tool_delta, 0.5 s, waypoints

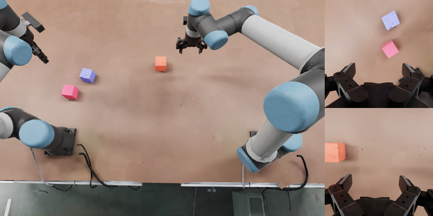R 129 874 587, 0 100 -1, 100 0 0, 85. L -543 755 495, -4 100 -3, 75 1 -67, 85. Camera 1060, -1 95 32, 100 1 0

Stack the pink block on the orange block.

R482604418500501500499 L500500500
